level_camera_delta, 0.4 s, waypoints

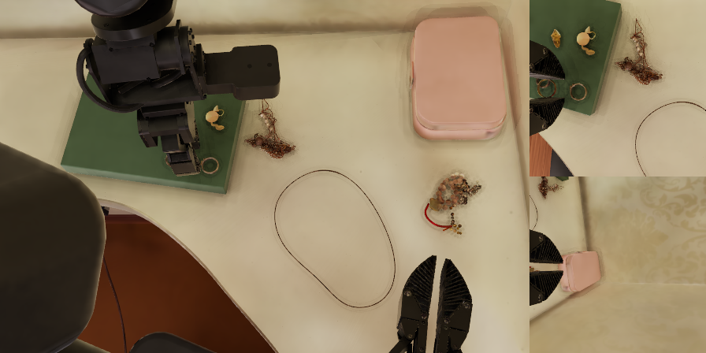R 104 670 163, 21 28 94, 97 3 -23, 8. L -169 806 357, 0 100 0, 9 0 -100, 21. Camera 870, -8 93 37, 100 9 0

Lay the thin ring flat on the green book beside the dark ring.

R500500500500500500499 L459503510500491500490
